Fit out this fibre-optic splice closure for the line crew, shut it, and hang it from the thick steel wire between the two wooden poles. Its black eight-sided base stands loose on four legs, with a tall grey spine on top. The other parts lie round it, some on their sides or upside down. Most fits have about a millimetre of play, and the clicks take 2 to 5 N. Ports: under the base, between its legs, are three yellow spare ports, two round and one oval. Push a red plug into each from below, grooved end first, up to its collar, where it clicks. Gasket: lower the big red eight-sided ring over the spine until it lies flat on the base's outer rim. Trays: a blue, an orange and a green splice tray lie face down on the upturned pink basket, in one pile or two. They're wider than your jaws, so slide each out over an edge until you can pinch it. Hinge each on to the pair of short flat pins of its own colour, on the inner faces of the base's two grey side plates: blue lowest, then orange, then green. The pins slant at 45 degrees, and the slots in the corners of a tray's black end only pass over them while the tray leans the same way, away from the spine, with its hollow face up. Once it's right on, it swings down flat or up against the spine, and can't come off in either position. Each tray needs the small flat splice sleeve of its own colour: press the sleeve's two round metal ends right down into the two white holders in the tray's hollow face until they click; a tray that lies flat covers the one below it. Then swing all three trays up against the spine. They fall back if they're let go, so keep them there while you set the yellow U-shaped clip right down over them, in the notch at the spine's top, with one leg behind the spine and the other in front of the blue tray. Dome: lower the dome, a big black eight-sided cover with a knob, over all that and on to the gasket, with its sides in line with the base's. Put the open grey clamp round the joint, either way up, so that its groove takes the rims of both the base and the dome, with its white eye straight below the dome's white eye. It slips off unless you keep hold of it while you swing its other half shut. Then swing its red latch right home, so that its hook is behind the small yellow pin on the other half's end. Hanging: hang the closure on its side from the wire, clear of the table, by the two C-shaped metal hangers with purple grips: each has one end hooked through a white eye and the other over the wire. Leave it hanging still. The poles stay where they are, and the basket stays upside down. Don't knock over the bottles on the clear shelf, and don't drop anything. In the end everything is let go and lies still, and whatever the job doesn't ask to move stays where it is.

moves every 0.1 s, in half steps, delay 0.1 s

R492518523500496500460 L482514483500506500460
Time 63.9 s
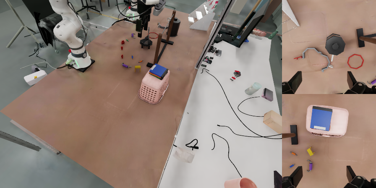C555 R508606434501600497462498407088e397549478 L616595652498600503446501416088e517551707

R482534544500492500460 L461528464501514498460
R476546557500492500460 L449538452499518497460
R484526530498496499460 L471522478499510497463
R485526526498496499466 L475522482501508498473
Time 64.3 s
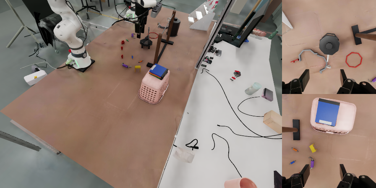C555 R505612442500600498467498406059e391548480 L608600645498600504438502421058e513549708

R484532539501494498476 L467528471501512498483
R476544557501492498486 L449538452501516498493
R484526534 L470522475499510497500
R486526529500496500500 L475518482499508497500
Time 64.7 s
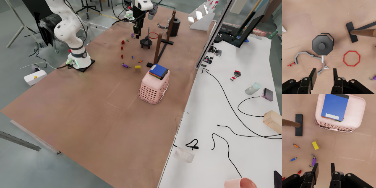C555 R501618450501600498471498404030e386547483 L601606638499600504432503427036e509548709

R485532537500492500500 L467526471499514497500
R478546556500490500500 L449538454501518498500
R483526536 L471524473501510498500
R484524530501496498500 L478520481499508497500
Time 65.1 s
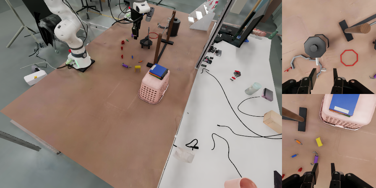C555 R498625459500600498476498403030e381546484 L593611632501600504425503434036e505547710

R485530537501494498500 L469524472499512497500
R478546556500492500500 L448538456499516497500
R486526535 L469524472500510500500
R486524529501496498500 L478520481500508500500
